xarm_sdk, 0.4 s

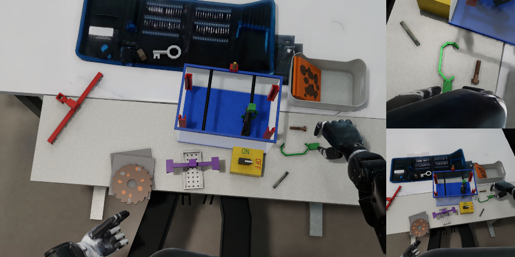R 486 -252 59, -10 43 -90, 93 35 7, 29, tips -33 87 168, -36 138 179, -33 94 115, -52 95 112, -70 99 108. L 210 200 14, 84 -54 -1, -1 -1 -100, 29, tips 3 89 164, 5 141 177, 14 99 111, 32 102 111, 50 107 111. Camera 145 10 1279, 25 5 -97, 20 -98 0
right.set_servo_cartesian([486.0, -251.6, 58.7, 175.6, -25.9, 112.6])
right.set_gripper_position(286)
right.move_thumb(-33.2, 86.8, 167.6)
right.move_index(-36.1, 138.3, 178.6)
right.move_middle(-33.2, 93.6, 115.2)
right.move_ring(-51.9, 94.6, 112.5)
right.move_little(-70.2, 98.5, 108.4)
left.set_servo_cartesian([210.2, 200.0, 14.1, -90.5, -0.7, -122.6])
left.set_gripper_position(282)
left.move_thumb(3.4, 88.6, 164.4)
left.move_index(5.4, 141.0, 176.8)
left.move_middle(13.6, 99.2, 111.5)
left.move_ring(32.1, 102.4, 110.9)
left.move_little(49.6, 107.1, 110.5)

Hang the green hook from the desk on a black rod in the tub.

right.set_servo_cartesian([485.9, -255.8, 44.9, 178.4, -30.5, 107.2])
right.set_gripper_position(352)
right.move_thumb(-33.2, 86.9, 167.6)
right.move_index(-36.0, 138.0, 178.5)
left.set_servo_cartesian([210.2, 199.7, 14.3, -90.4, -0.7, -122.7])
left.set_gripper_position(254)
left.move_thumb(3.4, 87.9, 164.6)
left.move_index(5.4, 141.1, 176.9)
